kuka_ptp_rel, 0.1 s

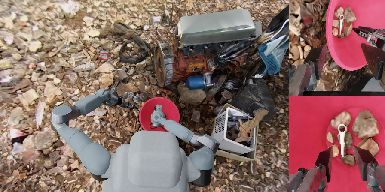R joints -39 65 -35 94 102 -20 75, 387 -64 104, 26 -3 -97, -15 -99 -1, 32. L joints -2 -40 77 -75 -113 42 21, 426 112 197, -7 -71 -70, -15 -69 71, 52. Camera 1 34 1577, 36 0 -93, 4 -100 1

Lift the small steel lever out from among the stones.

R: PTP_REL {A1 0.06, A2 0.08, A3 -0.31, A4 -0.43, A5 -0.09, A6 0.24, A7 -0.34}
R: GRIP(31.4)
L: PTP_REL {A1 -0.19, A2 -0.67, A3 0.72, A4 0.95, A5 -0.31, A6 0.46, A7 0.78}
L: GRIP(50.9)
